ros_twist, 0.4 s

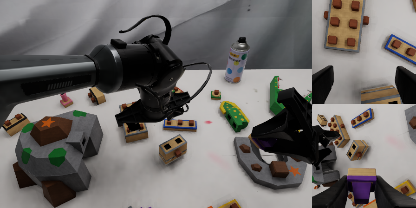R 246 -188 181, 41 60 -69, -24 -65 -72, 31. L 368 13 101, 35 11 -93, 37 -93 3, 75. Camera 27 -15 471, 73 4 -68, 0 -100 -5

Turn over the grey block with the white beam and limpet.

right_twist: {linear: {x: -0.007, y: -0.055, z: -0.026}, angular: {x: -0.23, y: 0.04, z: -0.02}}
right_gripper: {position: 0.019}
left_twist: {linear: {x: -0.065, y: -0.082, z: -0.008}, angular: {x: -0.04, y: 0.00, z: 0.18}}
left_gripper: {position: 0.088}
